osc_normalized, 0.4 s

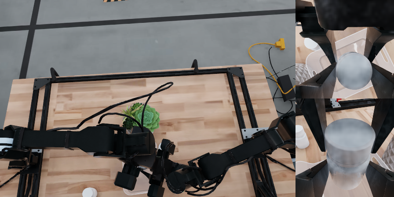R -60 0 152, 32 81 -49, 94 -35 3, 42. L -59 6 195, -15 -38 -91, -94 35 0, 37. Camera -170 -5 962, 40 -3 -91, -7 -100 0

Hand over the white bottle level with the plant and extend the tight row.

[-0.002, -0.005, 0.001, 0.000, 0.000, 0.000, -0.70, 0.001, -0.001, -0.005, 0.000, 0.000, 0.000, 0.34]
